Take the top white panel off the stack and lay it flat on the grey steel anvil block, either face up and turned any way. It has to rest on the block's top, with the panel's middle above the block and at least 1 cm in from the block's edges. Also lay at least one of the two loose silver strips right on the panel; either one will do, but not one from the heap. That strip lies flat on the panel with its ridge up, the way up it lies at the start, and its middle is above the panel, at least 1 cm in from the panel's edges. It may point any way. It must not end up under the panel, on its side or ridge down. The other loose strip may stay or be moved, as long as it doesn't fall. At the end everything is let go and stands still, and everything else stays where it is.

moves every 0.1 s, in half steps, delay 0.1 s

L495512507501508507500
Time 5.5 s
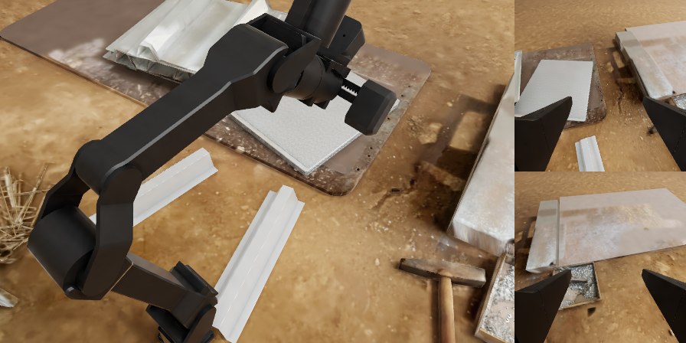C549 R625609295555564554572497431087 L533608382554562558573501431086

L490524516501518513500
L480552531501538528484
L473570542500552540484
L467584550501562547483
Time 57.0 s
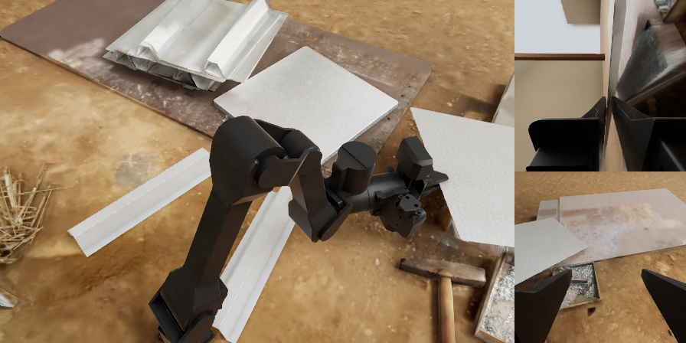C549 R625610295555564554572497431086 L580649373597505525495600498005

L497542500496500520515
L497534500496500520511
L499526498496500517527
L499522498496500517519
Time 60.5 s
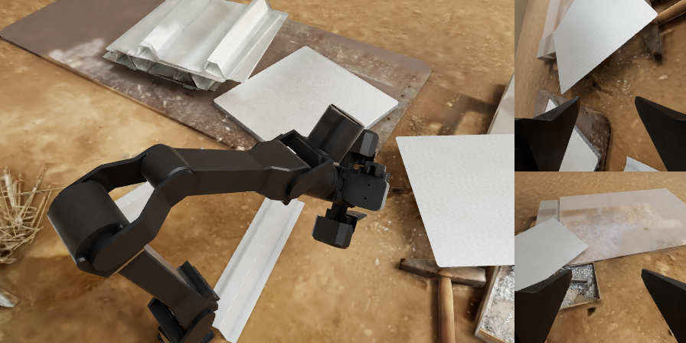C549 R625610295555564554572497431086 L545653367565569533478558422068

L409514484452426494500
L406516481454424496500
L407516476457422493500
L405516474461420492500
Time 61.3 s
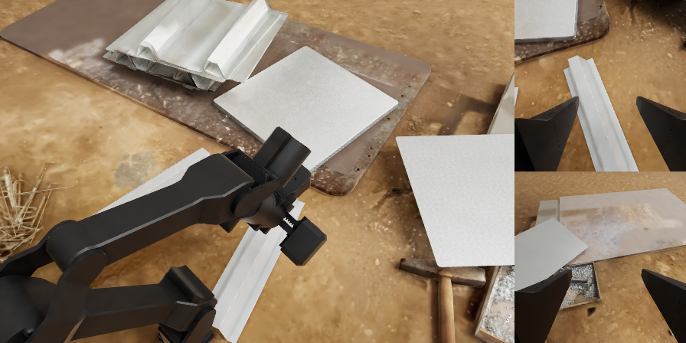C549 R625610295555564554572497431086 L508659358529586542574508433070

L447544480485452495500
L468554488492470497500
L488546495497490500500
L496534498
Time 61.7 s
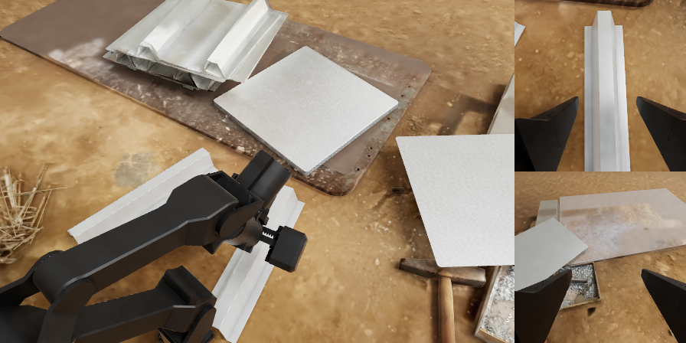C549 R625610295555564554572497431086 L498668354519589541590501457070

L500516500
L500506500
hold
hold
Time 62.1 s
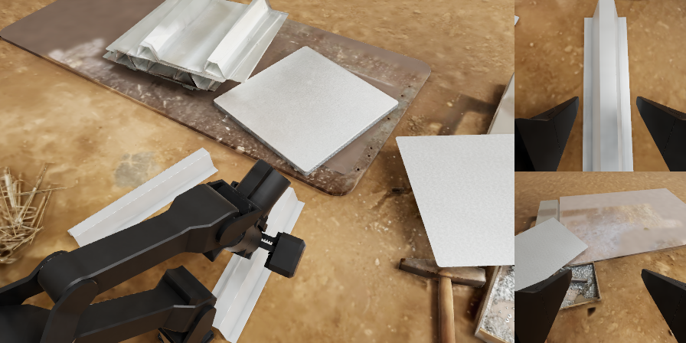C549 R625610295555564554572497431086 L498671354519589541591501458070

hold
hold
L502506499
L503514497
L503526497499500498491
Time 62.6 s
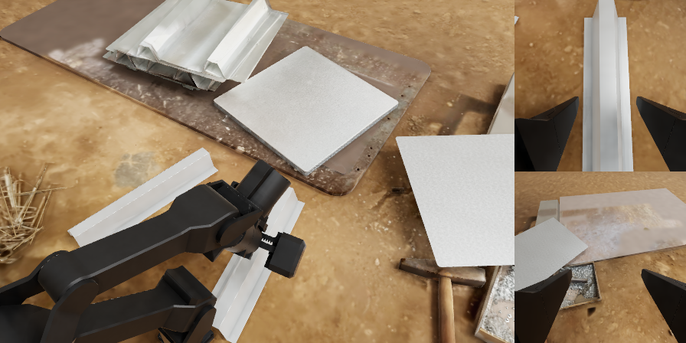C549 R625610295555564554572497431086 L498671353519589541591501457070

L502536499499500498491
L502534499500500500481
L502526499500500500487
L500512500500500500475
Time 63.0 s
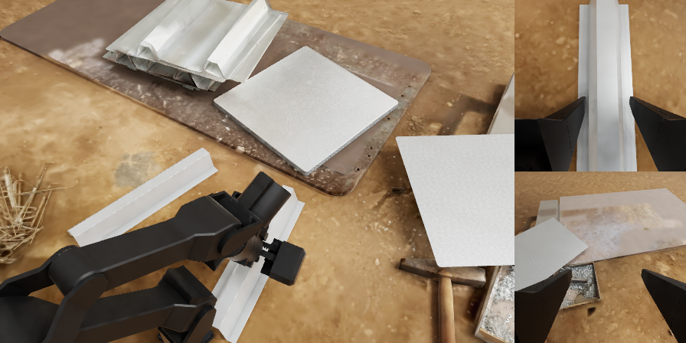C549 R625610295555564554572497431086 L498677353519589542591500458046

L497508500498498501488
L499504498498500501485
L499502498498500501487
L499502498500500500487
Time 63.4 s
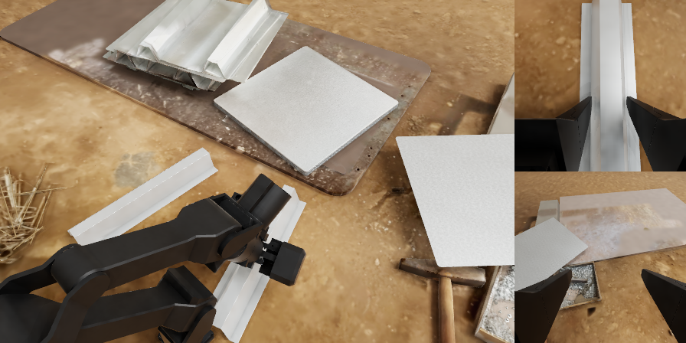C549 R625610295555564554572497431086 L498678354519589542591500458038

L499502498500500500488
hold
L499494498
L499484498
L500462500
L501444502
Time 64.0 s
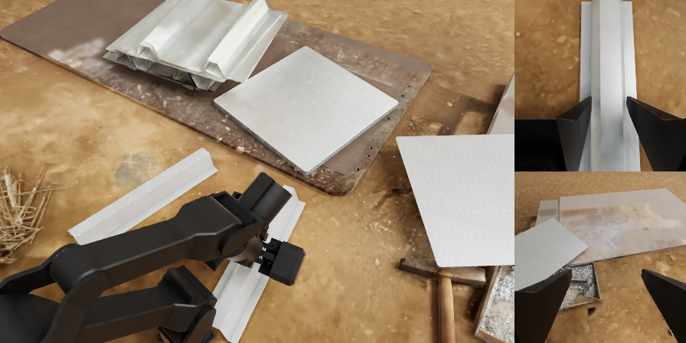C549 R625610295555564554572497431086 L498676353519589541591500458038

L501448502
L500462500
L500482500
L501492502
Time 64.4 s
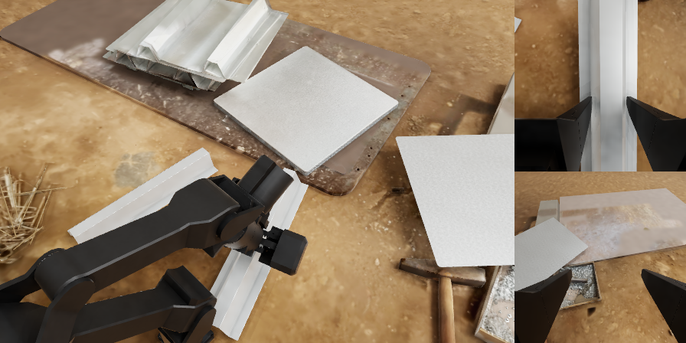C549 R625610295555564554572497431086 L498668353519590540591500458038

L501496504
hold
L511488504
L520480504
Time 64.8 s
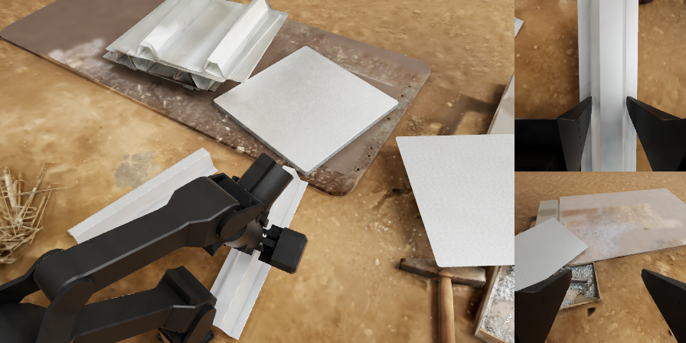C549 R625610295555564554572497431086 L498667353518590540591500458038

L542458511
L561440518502502499490
L583430528502510499490
L594430534500514500490
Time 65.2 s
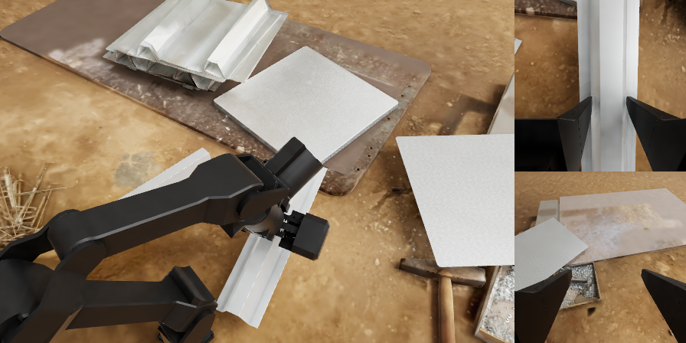C549 R625610295555564554572497431086 L508659356519589541590500457038

L611434541500520500490
L619438542500522500490
L626450543500524500490
L629460541500524500490
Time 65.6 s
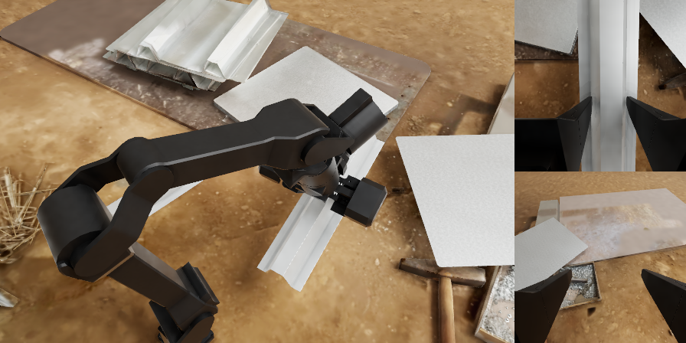C549 R625610295555564554572497431086 L530646364524590537583500445038

L634474540500524500490
L635482536502524499490
L637498531502524499490
L637508529502526499490
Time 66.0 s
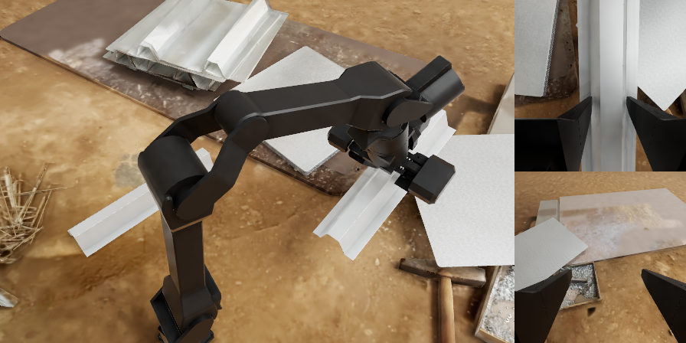C549 R625610295555564554572497431086 L557642371530590533573500432038

L636522521500526500490
L635532514500526500490
L624546508500524497490
L614554506502522499490
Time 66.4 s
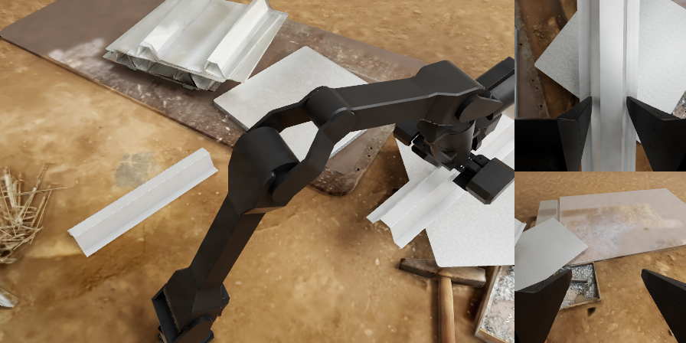C549 R625610295555564554572497431086 L584648375535590526560500420038

L582556505502516499490
L554556503502510499490
L525546502
L510536502
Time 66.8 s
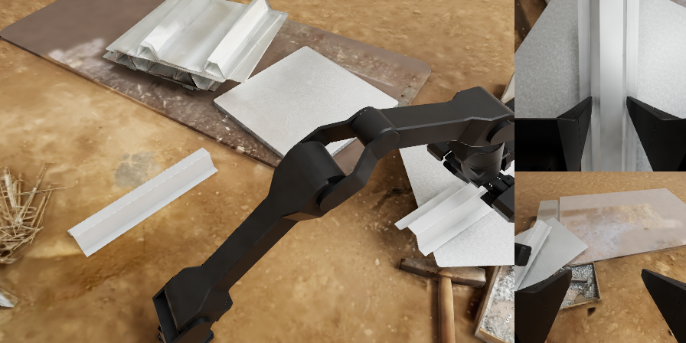C549 R625610295555564554572497431086 L599660375538590523551500414038

L500520503
L498512501
L498506501
hold
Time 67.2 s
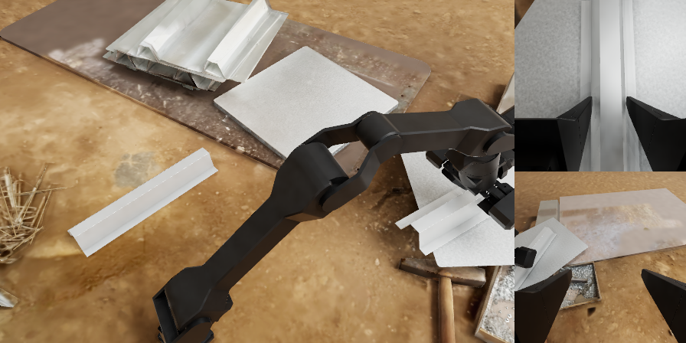C549 R625610295555564554572497431086 L599664375538590523551500414037

hold
hold
L500500503500500500507
hold
hold
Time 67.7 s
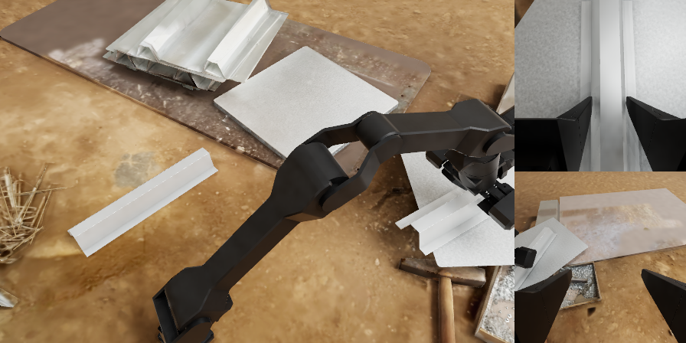C549 R625610295555564554572497431086 L599664375538590523551500414038

hold
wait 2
L500498500500500500514
L500496500500500500514
L499478498500500500521
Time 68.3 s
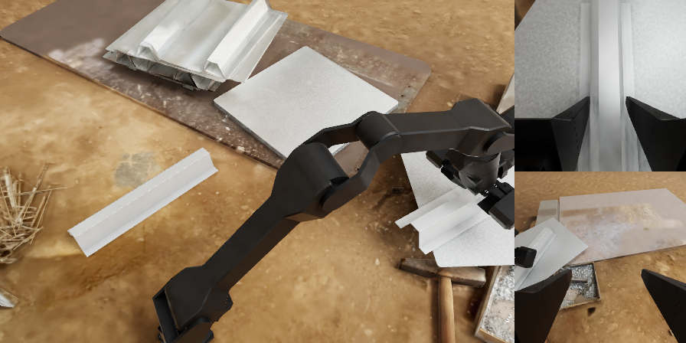C549 R625610295555564554572497431086 L599664376538589523551500414049

L497464497500500500509
L484444490502500496509
L470434484503500492500
L452432473506500489500
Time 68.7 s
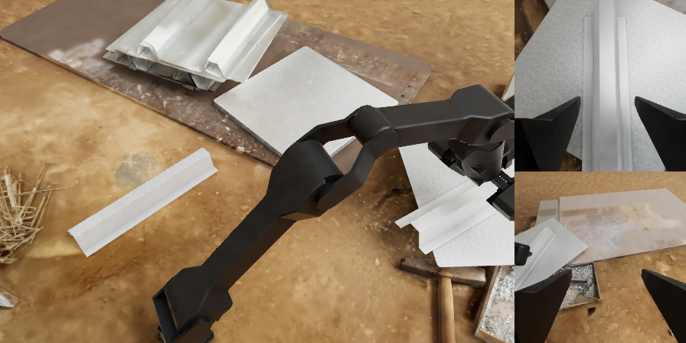C549 R625610295555564554572497431086 L597656375540588524551500414066

L440436465509500486500
L449452470508500488500
L466468479503500492500
L485486492
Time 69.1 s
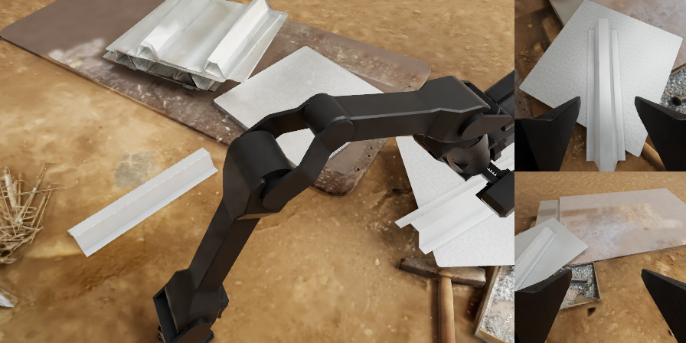C549 R625610295555564554572497431086 L588644369548583528550500414066

L495498497
hold
hold
hold
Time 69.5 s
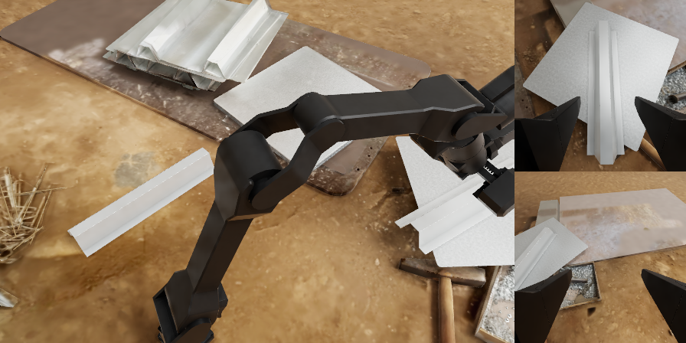C549 R625610295555564554572497431086 L587642368549583528550500414066

hold
hold
hold
hold
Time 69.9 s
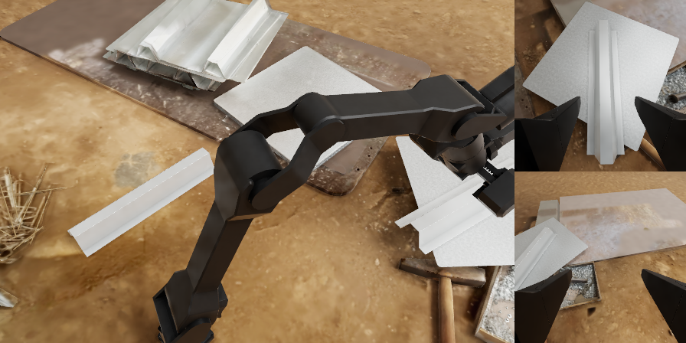C549 R625610295555564554572497431086 L587642368548583528551500414066

hold
hold
hold
hold
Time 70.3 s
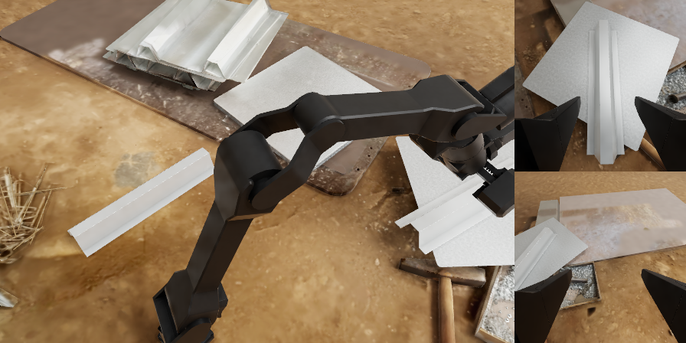C549 R625610295555564554572497431086 L587642368548583528551500414066

hold
hold
hold
hold
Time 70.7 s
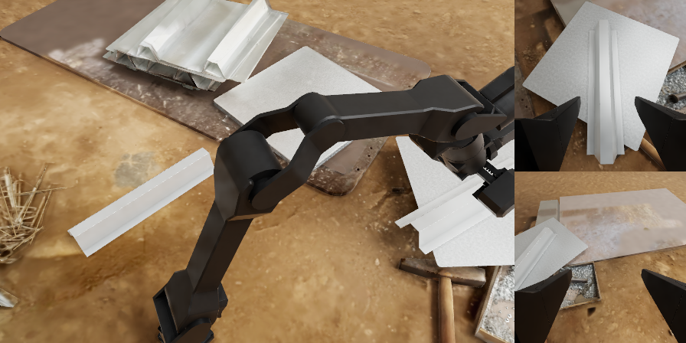C549 R625610295555564554572497431086 L587642368548583528551500414066

done
